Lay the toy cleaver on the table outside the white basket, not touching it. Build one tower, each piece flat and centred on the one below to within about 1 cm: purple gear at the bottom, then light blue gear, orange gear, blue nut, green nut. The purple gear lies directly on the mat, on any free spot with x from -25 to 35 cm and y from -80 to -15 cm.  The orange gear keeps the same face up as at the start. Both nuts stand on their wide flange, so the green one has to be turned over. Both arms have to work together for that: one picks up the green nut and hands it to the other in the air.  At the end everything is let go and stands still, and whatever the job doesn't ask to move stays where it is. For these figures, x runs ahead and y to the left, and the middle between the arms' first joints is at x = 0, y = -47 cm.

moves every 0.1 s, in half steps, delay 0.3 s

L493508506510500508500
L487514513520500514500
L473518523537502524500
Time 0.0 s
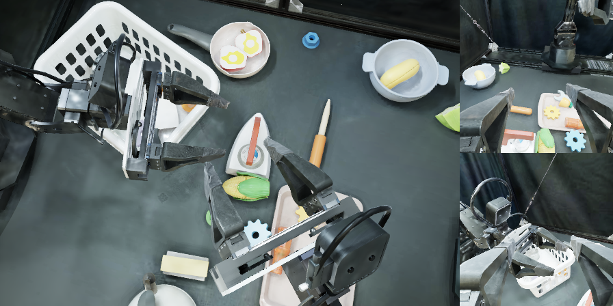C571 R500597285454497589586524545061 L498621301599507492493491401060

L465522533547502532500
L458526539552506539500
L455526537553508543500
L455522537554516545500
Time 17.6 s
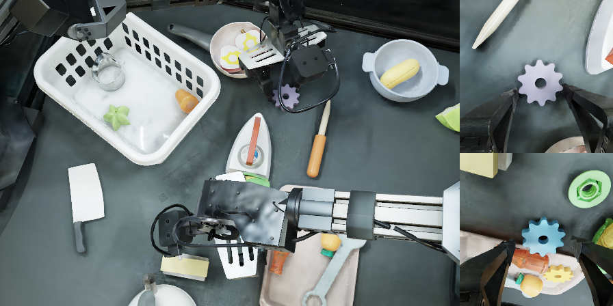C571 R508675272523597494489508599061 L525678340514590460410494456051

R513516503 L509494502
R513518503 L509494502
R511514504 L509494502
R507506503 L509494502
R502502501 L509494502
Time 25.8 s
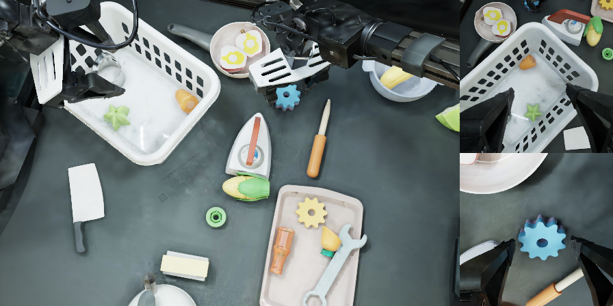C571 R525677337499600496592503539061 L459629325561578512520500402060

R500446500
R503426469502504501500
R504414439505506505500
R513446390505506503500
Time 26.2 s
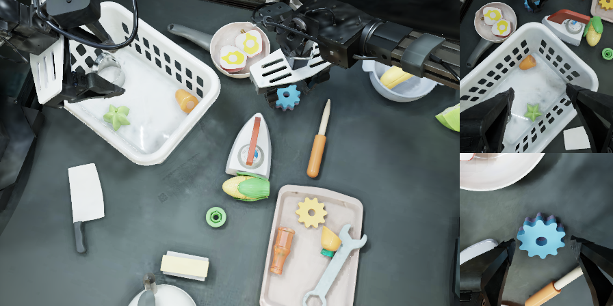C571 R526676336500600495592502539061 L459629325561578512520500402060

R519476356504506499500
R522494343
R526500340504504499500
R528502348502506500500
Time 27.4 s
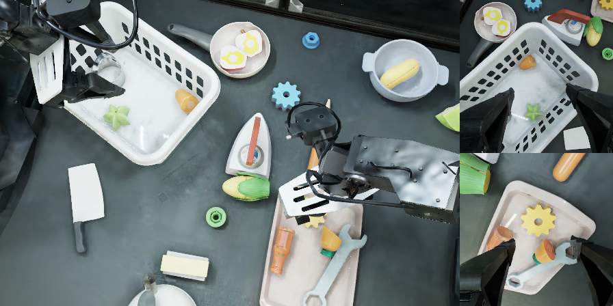C571 R535664283500600499595501531061 L459629325561578512520500402060

R502504500
hold
hold
hold
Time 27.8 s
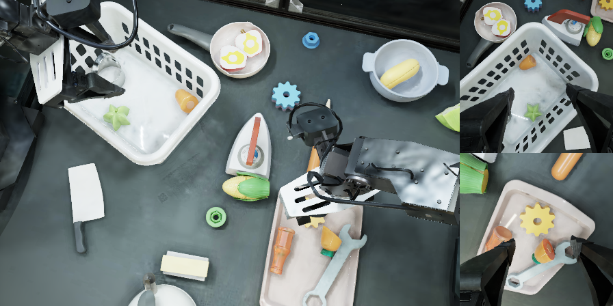C571 R535665283500600499595501531061 L459629325561578512520500402060

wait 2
R493510497500502498500
R486518495500504498500
R487532497
R490540500
R492548502
R498554500
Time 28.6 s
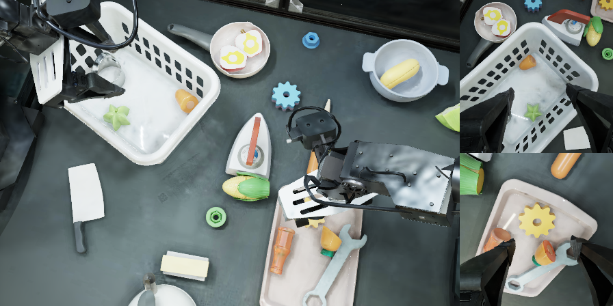C571 R535667282501600499596499529061 L459629325561578512520500402060

R500546500
R500534500
R502518500
R500508500
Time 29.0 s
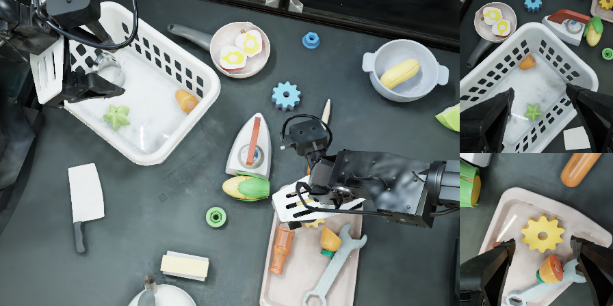C571 R534675282501600499596500529061 L459629325561578512520500402060

hold
hold
hold
hold
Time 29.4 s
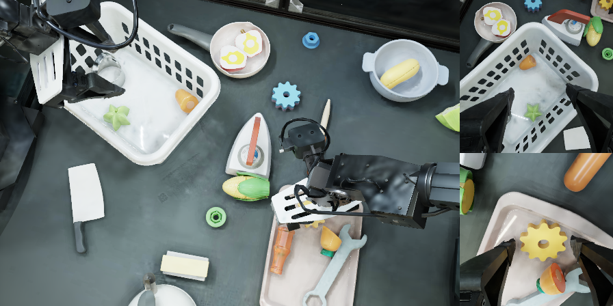C571 R534678282500600499596500529061 L459629325561578512520500402060

R500502500500500500474
R502502500500500500474
R500502500500500500484
R500502500500500500485
R500502500500500500485
R500474500
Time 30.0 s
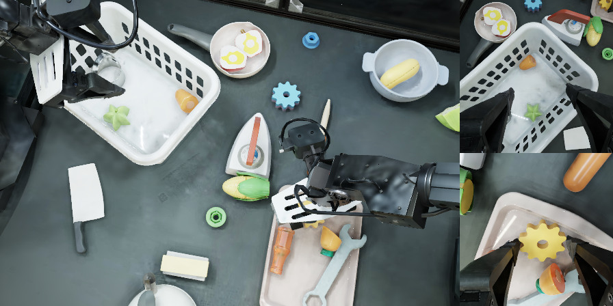C571 R534678282501600499596500529051 L459629325561578512520500402060

R500448500500496500490
R493414532500490500490
R484392563501486504490
R479422612501488504490
R479458647501492504490
R479488663501492504490
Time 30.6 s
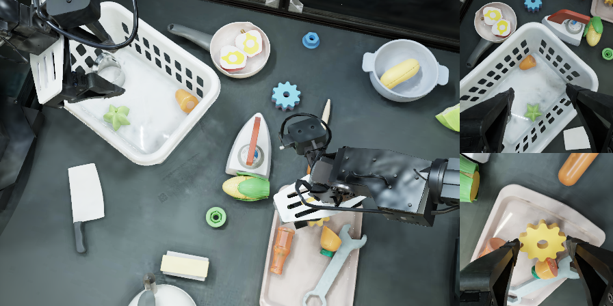C571 R534671284503600498594498534051 L459629325561578512520500402060

R480498665501492504490
R478500657501492504490
R478500651501492504490
R482496622500494502490
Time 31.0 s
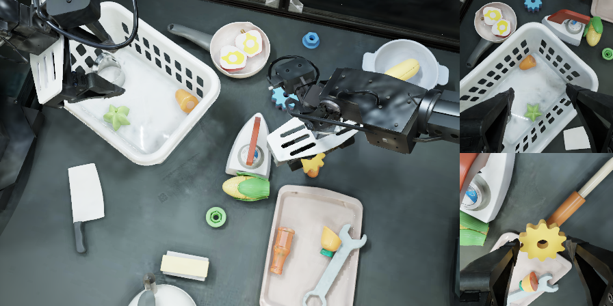C571 R531665307502600498591499541051 L459629325561578512520500402060

R488492595503496503490
R490488554
R493484530
R493480516
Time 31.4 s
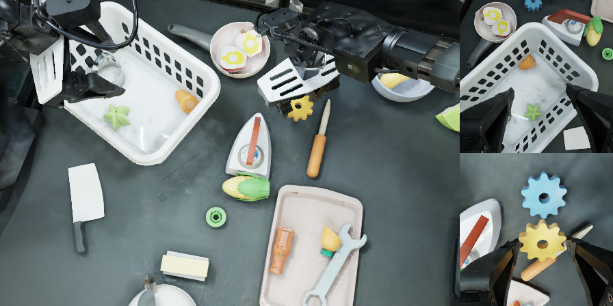C571 R529668330502600497589499546051 L459629325561578512520500402060

R495480514
R495482514
R495480514
R498486509
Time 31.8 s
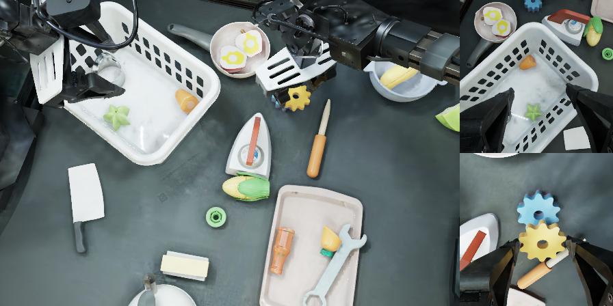C571 R528669333502600497588499547051 L459629325561578512520500402060

R500488508
R499490504
R499490504
R498492500
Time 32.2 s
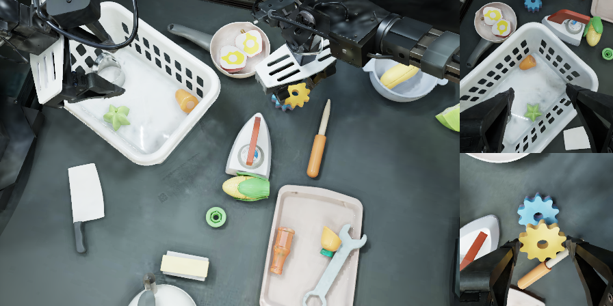C571 R528668334501600498588500547051 L459629325561578512520500402060

R498494500
hold
hold
hold
